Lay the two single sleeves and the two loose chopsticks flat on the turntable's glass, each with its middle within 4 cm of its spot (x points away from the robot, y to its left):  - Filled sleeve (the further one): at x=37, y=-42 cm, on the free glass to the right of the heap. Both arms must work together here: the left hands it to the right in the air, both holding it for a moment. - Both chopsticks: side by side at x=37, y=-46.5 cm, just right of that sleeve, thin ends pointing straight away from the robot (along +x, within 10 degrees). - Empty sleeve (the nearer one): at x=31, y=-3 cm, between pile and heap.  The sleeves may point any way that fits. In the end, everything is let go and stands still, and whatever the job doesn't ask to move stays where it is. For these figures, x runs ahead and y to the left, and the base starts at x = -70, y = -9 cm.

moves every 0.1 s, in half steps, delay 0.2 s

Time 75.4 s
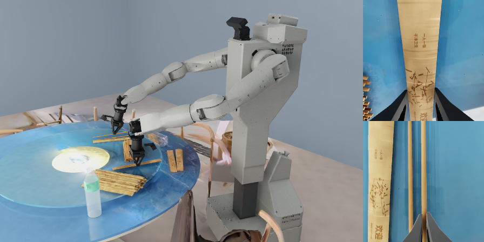C521 R386721757472595489463500593005e490633815 L437724657497600499536500407030e540638632 E500538

R496506499 L496502501
R497506497 L499508502
R499506496 L499508502
R501506496 L501504504
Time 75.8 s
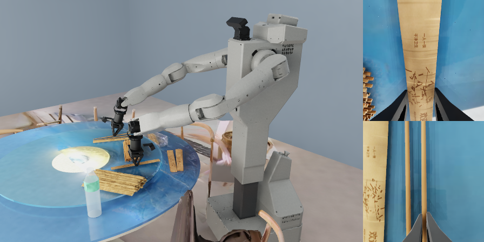C521 R386724758472595489464500593005e490634813 L435725657496600499536500407030e539639634 E500538

R501504498 L499502502
hold
R504502499
R504502499 L504502501
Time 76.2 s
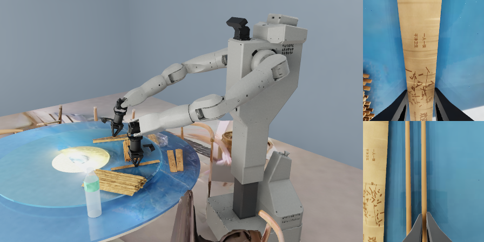C521 R386724757472595488464501593005e490635812 L435725657496600499536501407030e539639635 E500538

L503502503
L504502501
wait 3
R502498501498502499514 L502500501500500500515
R502498501498502499510 L502500501500500500515
R502500501498500499507 L504500501500500500514
R504498495 L504500495
R503498497 L503500497
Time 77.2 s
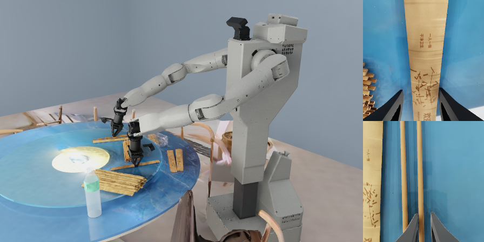C521 R386725758471595489464500593014e490635812 L435725658495600499536501407042e539639635 E500538

R501498496
hold
R501490496 L503490497
R501482498 L503482499
R502460501 L506460496
R498438506 L504438495
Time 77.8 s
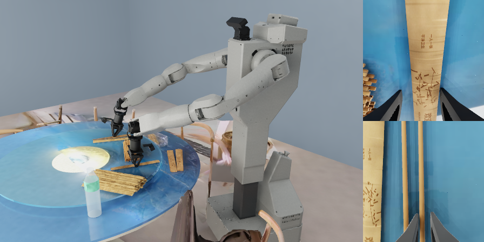C521 R386725758472595488464501593013e491635813 L435725658496600498535500406043e539639635 E500538

R496422518 L506420483
R487406532500504506500 L507406473
R491410546502504507540 L517410468500498506517
R501422549502502507540 L528424467501498504517
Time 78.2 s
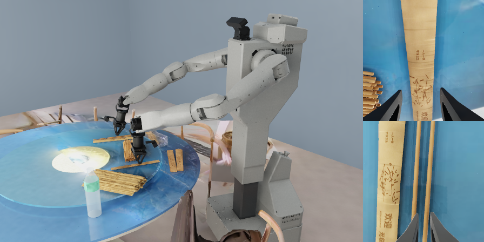C521 R391719757476596487462503593013e491632819 L440719659499600498534499406043e542637629 E500538

R506436544501502504534 L530438468501498503509
R504446544501502504514e508458551 L527448471
R497456533501502504505e503460535 L513456479
R487454521500502506500 L504462487
